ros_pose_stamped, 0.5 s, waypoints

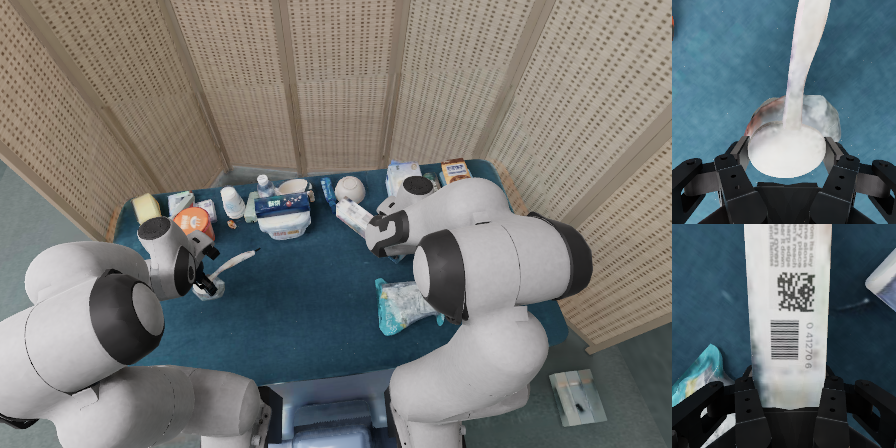R 426 -231 80, 0 0 -100, 70 -72 0, 42. L 334 360 94, -1 1 -100, -63 -78 0, 63. Camera -87 -34 1098, 52 0 -86, -4 -100 -2
right_pose: {position: {x: 0.4260, y: -0.2313, z: 0.0802}, orientation: {x: -0.926, y: -0.377, z: 0.001, w: 0.002}}
right_gripper: {position: 0.0419}
left_pose: {position: {x: 0.3340, y: 0.3604, z: 0.0937}, orientation: {x: -0.943, y: 0.332, z: 0.004, w: 0.002}}
left_gripper: {position: 0.0628}

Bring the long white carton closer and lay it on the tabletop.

right_pose: {position: {x: 0.3962, y: -0.2270, z: 0.1067}, orientation: {x: -0.927, y: -0.376, z: 0.001, w: 0.001}}
right_gripper: {position: 0.0023}
left_pose: {position: {x: 0.3072, y: 0.3835, z: 0.0796}, orientation: {x: -0.880, y: 0.474, z: 0.001, w: 0.000}}
left_gripper: {position: 0.0229}
